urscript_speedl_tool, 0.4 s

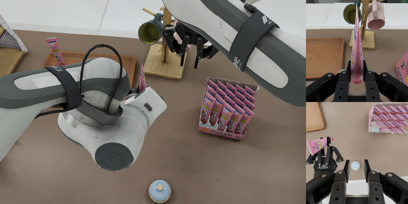R 84 484 455, -2 100 0, 97 2 -24, 30. L -33 652 496, 12 52 84, 99 0 -14, 23. Camera 851, -1 82 57, 100 1 0

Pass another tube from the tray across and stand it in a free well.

speedl(in_tool([0.001, 0.001, 0.000, 0.00, -0.01, 0.00]), a=5) # right
rq_move(167) # right
speedl(in_tool([0.006, 0.106, -0.039, -0.13, 0.02, 0.08]), a=5) # left
rq_move(254) # left
